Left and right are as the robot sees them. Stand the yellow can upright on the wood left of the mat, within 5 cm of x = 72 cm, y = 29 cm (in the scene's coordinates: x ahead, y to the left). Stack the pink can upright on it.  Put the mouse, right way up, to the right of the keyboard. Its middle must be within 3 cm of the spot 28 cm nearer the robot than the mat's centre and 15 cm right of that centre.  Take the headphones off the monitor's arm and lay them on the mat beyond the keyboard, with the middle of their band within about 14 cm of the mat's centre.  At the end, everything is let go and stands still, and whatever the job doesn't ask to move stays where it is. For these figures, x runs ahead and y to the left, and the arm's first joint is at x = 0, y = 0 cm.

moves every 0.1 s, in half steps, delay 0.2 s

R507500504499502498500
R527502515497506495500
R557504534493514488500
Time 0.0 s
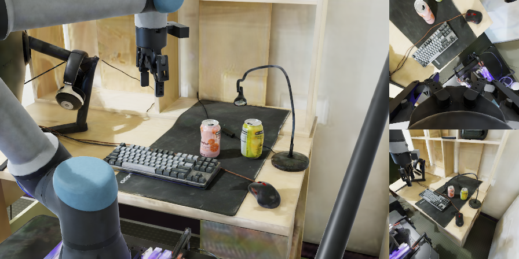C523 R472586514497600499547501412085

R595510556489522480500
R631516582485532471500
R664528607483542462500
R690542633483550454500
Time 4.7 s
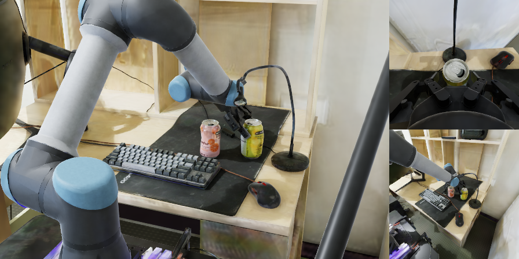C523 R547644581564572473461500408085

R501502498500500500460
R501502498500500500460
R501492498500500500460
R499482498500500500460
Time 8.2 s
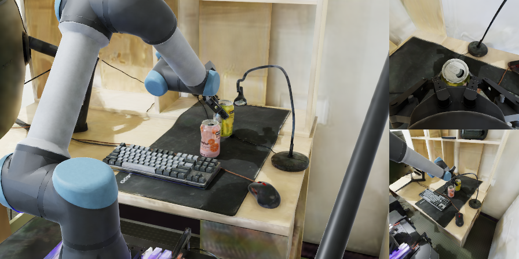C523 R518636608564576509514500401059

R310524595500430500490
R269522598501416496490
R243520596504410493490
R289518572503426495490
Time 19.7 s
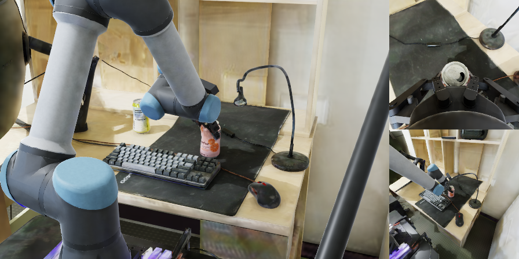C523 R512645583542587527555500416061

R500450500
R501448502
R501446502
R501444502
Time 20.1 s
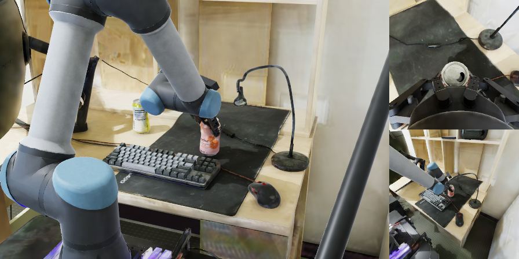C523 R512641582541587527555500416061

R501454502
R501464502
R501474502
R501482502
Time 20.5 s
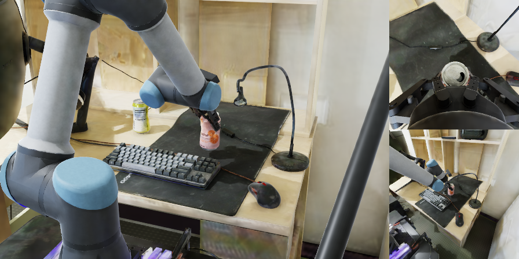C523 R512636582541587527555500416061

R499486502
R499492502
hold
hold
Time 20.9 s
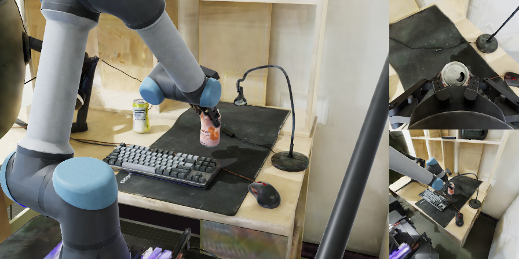C523 R512634582541587527555500416061

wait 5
R500504500
R500504500
R498504499
hold
hold
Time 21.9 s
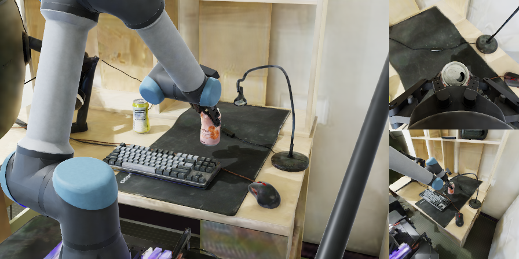C523 R512634583541587528555501416061

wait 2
R489494518500496500490
R458476565500488500490
R408450629500476500490
R346420693500462500490
R360428670498466499490
R310408696499458498490
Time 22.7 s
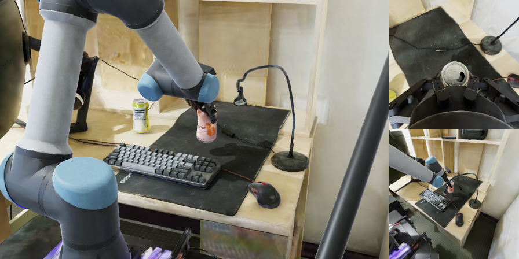C523 R506631592539587530560501420061

R351428643501468498490
R303410659501462498490
R347430617500472500490
R307416627500466500490
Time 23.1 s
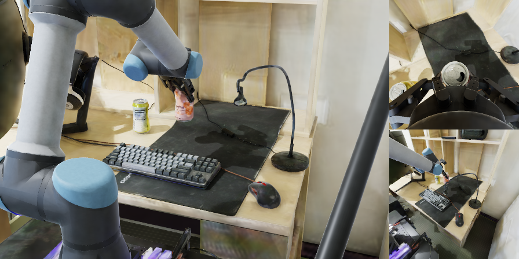C523 R485621613535587536572500430061

R295414618500466500490
R313424598500470500490
R360442569500478500490
R411464541500486500490
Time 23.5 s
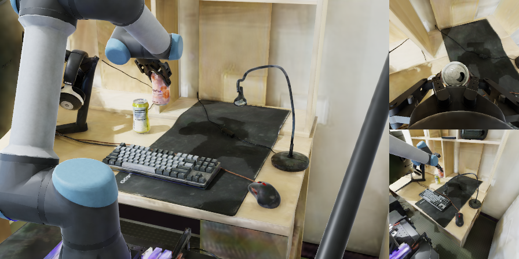C523 R463611628529587540581500441061

R451480520500492500490
R477490510
R490494506
R495496503
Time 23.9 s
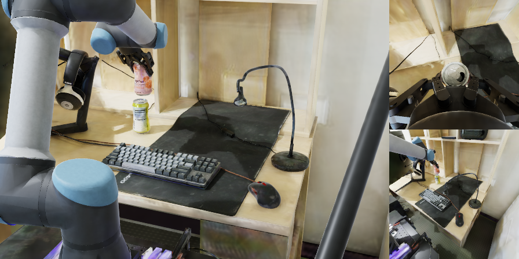C523 R452607633527587542584500446061

hold
hold
hold
hold
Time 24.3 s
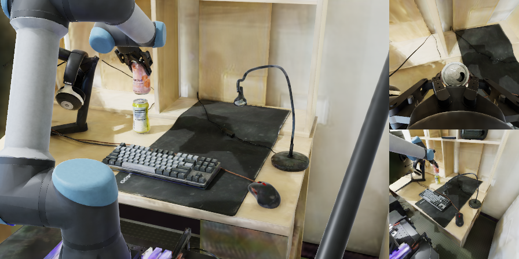C523 R451607634527587542584500446061

hold
R498510501
R494520507
R489530510
R487536511
R489540511
R489542510
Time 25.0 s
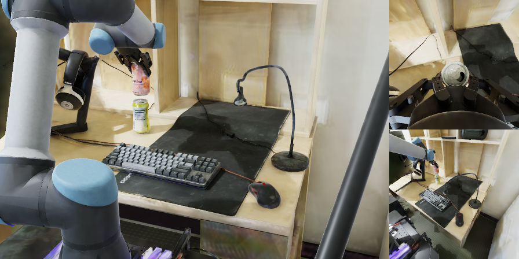C523 R450609634527587542584500446061

R494536507
R497532503
R498524501
R500516500
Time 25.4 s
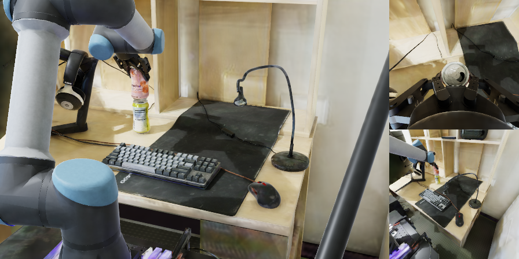C523 R449613636527587542584500446061

R501510498
R501508498
R501506498500502500524
R501506498498502499524
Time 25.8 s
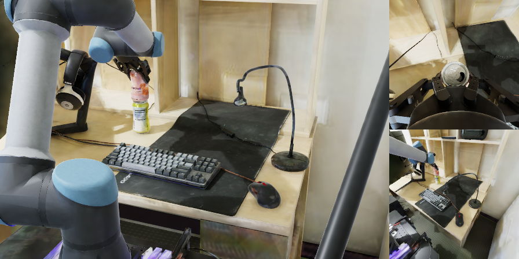C523 R449615636527587542584500446061

R501504498500502500524
R500502500500500500524
R500500500500500500519
hold
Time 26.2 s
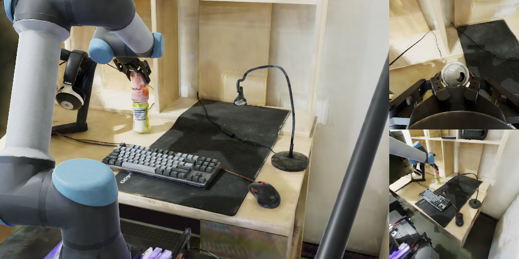C523 R449616636527587542584500446082

R499486498
R497474495
R495462495
R495456495
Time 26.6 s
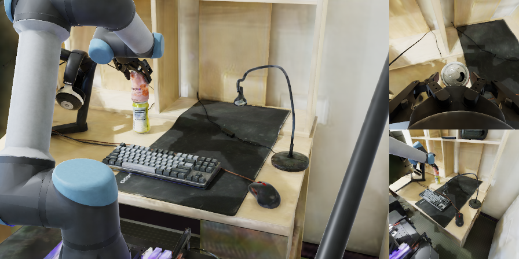C523 R449616635527587542584500446085

R495448495
R495446495
R496442493
R496442493500500500500
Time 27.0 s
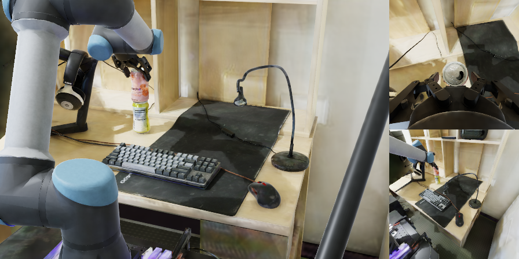C523 R449612634527587541584500446085

R496440491498498506500
R499442489496496509500
R502442486493492519500
R507444483489490524500
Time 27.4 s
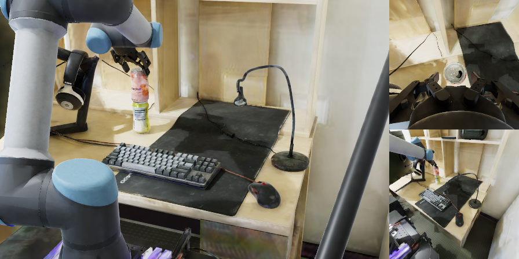C523 R448607633526588541584500446085

R510446478485488533500
R514448477482486539500
R513458481486490531500
R512466487490492522500
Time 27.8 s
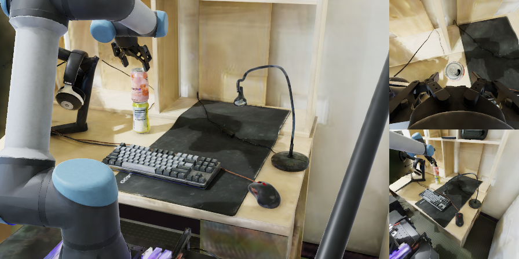C523 R448602631514592536586506450085

R508474492496496514500
R507480496498498506500
R507482498
R506484500
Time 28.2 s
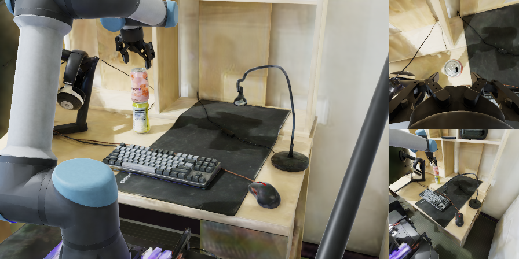C523 R449600630504595532587512452085

R504484499
R504488501
R502492501
hold
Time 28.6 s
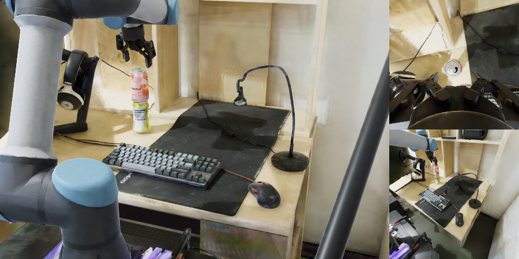C523 R449598629504595532587512452085

hold
hold
R498504499
R498504499
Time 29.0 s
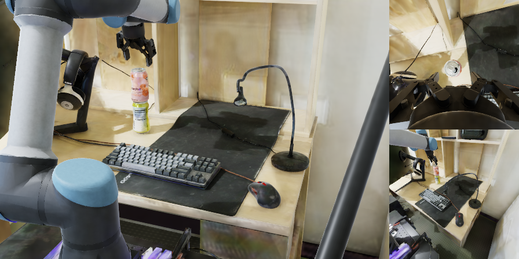C523 R450598629504595532587513452085

R498504499
R498504499
R498504499
R498504499
hold
R490508497498502506500
R469522492491508518500
R439540482480518538500
R401558466465532561500
R368564453447548583500
R340558439430564600500
R325538433415580610500
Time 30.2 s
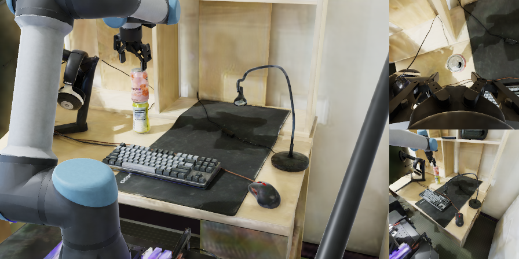C523 R441603627490597524579522443085

R321510434400590612500
R329482442391594608500
R345458459387594598500
R372442477390586587500
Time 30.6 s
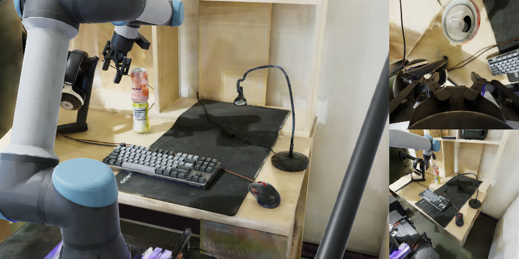C523 R417607617446584498538522410085

R401440492403574571500
R434450501424554552500
R461466506450536534500
R481480508470522519500
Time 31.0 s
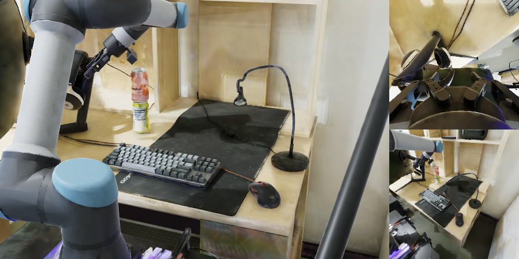C523 R404601615422562489508492401085

R494490507485512510500
R501496504493506504500
R505500505
R505500503
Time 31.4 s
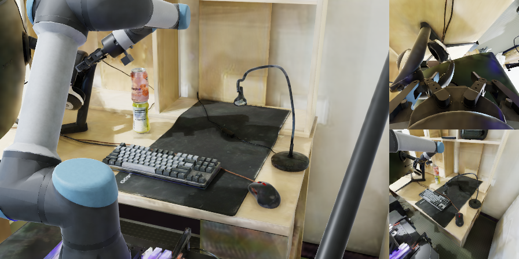C523 R401598615416554489500481402085

R505502503
R503500503
hold
hold
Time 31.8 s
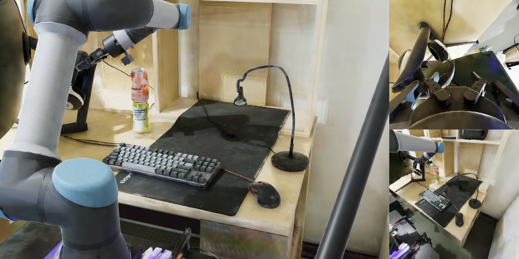C523 R401598616416553489500480402085

hold
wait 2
R492508500500500500483
R484516500500500500483
R473524499500500500471
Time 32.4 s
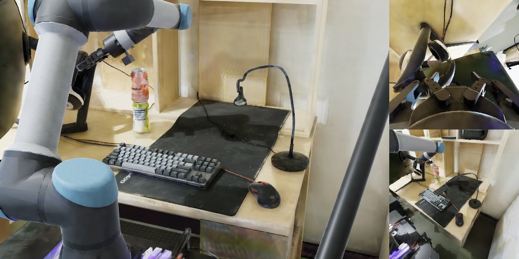C523 R401598616416553490499480402085

R467530500500500500472
R461532498500500500483
R462534496500500500486
R460536496
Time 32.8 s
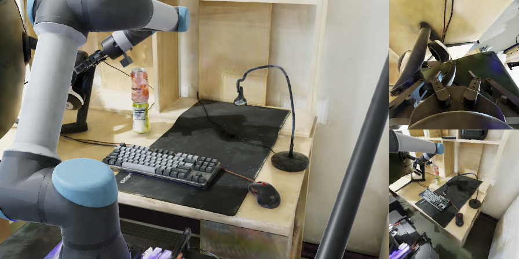C523 R399601616416554490499480402056

R460538494
R458538493
R461538492
R469528494
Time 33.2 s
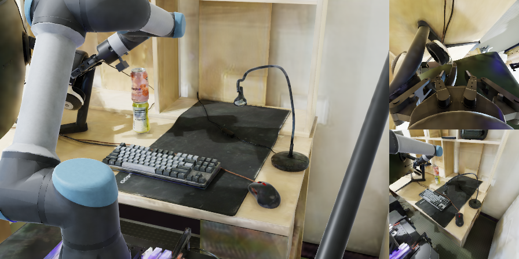C523 R395605616416554490499480402053

R477520494
R485512496500498500460
R488508497500498500460
R490504497500498500460
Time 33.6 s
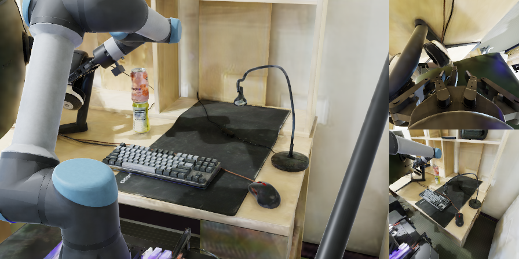C523 R392608615416554490499480402053

R493502496
R494500498500500500463
R496500499500500500479
R498498499500500500486
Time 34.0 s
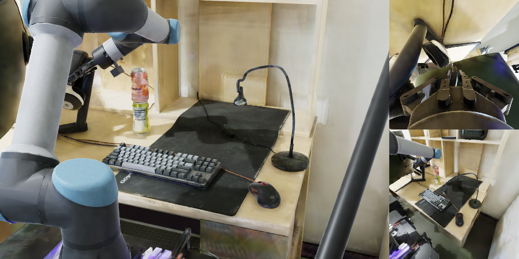C523 R391608615416554490499480402014

R498498499500500500486
R496486501500500500486
R495474503
R493462504
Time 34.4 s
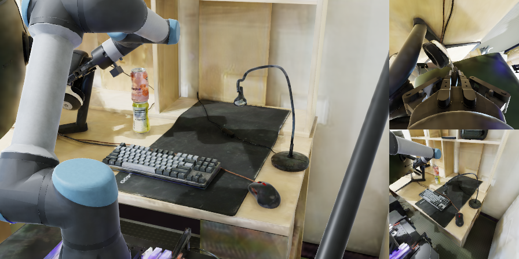C523 R391608615416554490499480402014

R492454506
R492448506
R492444506
R492440508
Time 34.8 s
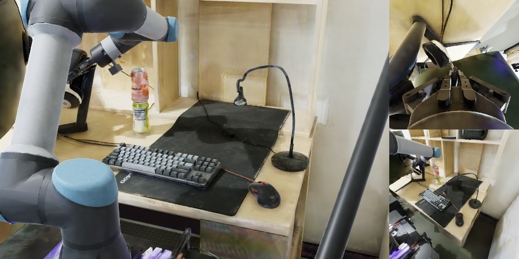C523 R390605615416554489500479402014

R492438508
R492438508
R492436508
R492436508
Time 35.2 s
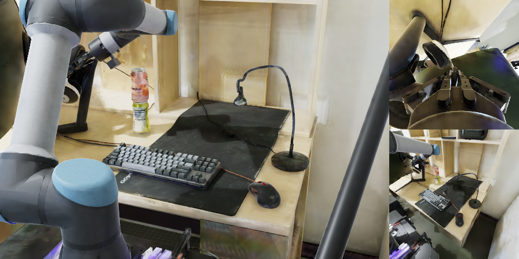C523 R389600616416554489500479402014

R494440509
R494440507
R497440505
R497438503
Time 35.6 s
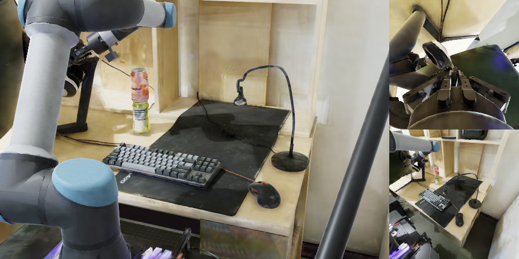C523 R388595617416554489500479402014

R500438500
R502436499
R505436495
R508438492
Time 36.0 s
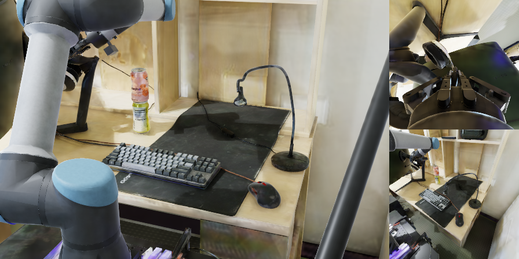C523 R387589617416554489500479402014

R511438490
R513438489
R518440488
R520440487
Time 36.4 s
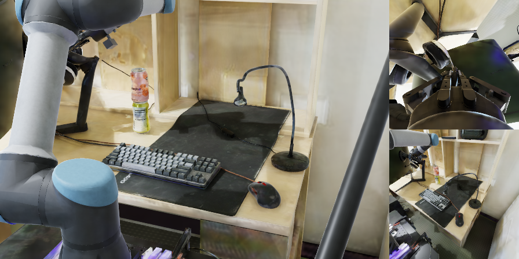C523 R387583616416553489500479402014

R520440487
R520440487
R520440487
R523440485
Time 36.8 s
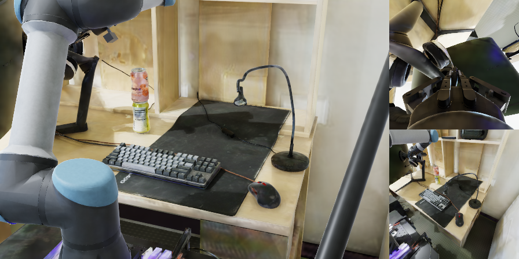C523 R388578614416553489500479402014

R522442487
R522442487
R520442489
R517440490
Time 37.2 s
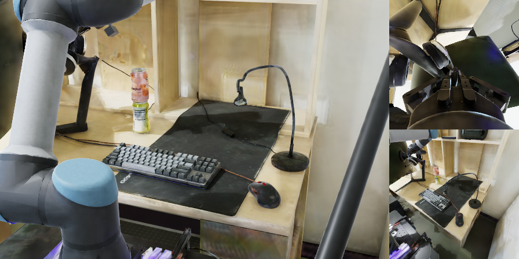C523 R390572613416553489500479402014

R517440492
R514438493
R514438495
R511438497
